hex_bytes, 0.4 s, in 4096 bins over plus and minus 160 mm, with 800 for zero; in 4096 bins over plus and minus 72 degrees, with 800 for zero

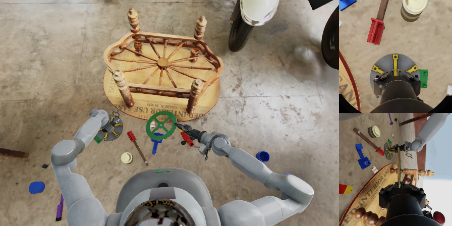R 61 1127 300, -75 43 50, -34 -90 26, 6. L -379 1406 326, 0 100 -1, -69 -1 -72, 9. Camera 1426, 2 95 31, 100 -2 0

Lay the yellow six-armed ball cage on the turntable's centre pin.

800800800800800800FFF80E7F77FF801802803CB7
